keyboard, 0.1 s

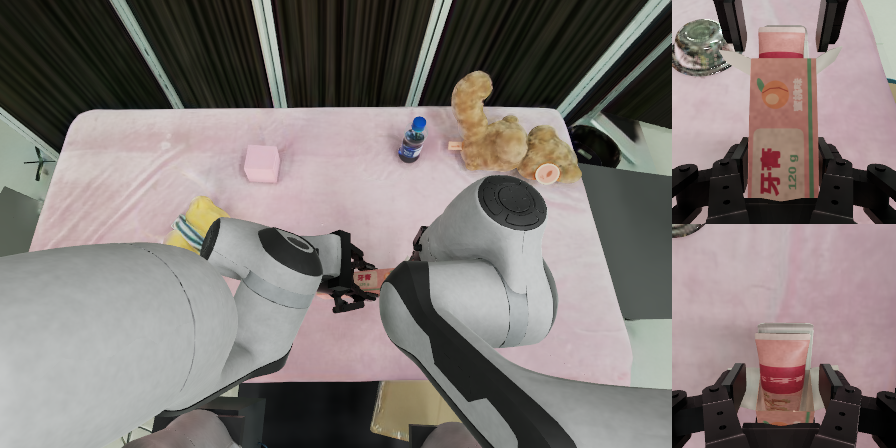R 155 652 158, -8 100 0, -2 0 -100, 52. L 72 694 158, 73 68 -2, -1 -1 -100, 42. Camera 825, 1 93 37, 100 -1 0

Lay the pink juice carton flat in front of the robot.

R> a1 x1 L> x1
